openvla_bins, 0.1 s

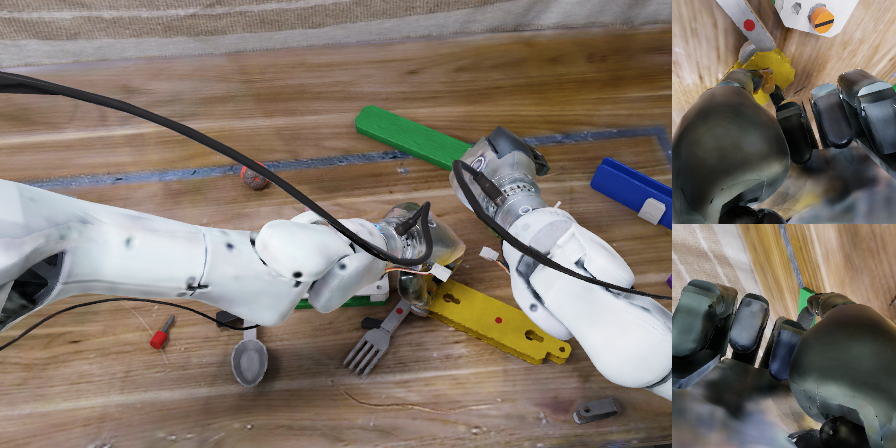R 195 -37 918, 36 9 93, 41 88 -25, 0, tips -3 -155 237, -5 -159 236, 5 -144 145, 30 -140 147, 46 -147 132. L 127 85 971, 2 56 83, 48 -73 48, 10, tips -42 154 229, -42 174 228, -22 150 141, 1 149 140, 15 160 128. Camera 881, 0 -57 -82

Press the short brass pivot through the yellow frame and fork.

128 128 128 128 128 128 0 128 128 128 128 128 128 128 128 128 128 128 128 128 128 128 128 128 128 130 129 128 0 128 128 128 128 128 128 128 128 128 128 128 128 128 128 128
